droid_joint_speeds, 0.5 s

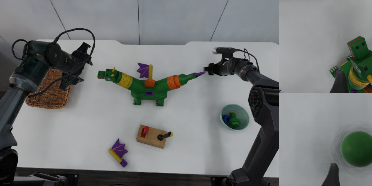R joints -6 126 -83 3 21 -9, 517 -354 53, 48 0 -88, -1 -100 0, 63. L joints -13 89 -81 -3 62 -71, 368 213 283, 36 -13 -92, 79 -48 38, 56. Camera -3 -1 855, 44 3 -90, 1 -100 -3

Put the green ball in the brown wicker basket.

[-0.01, 0.01, 0.01, 0.01, -0.01, -0.01, 0.36, 0.00, 0.00, 0.00, 0.00, 0.00, 0.00, 0.43]
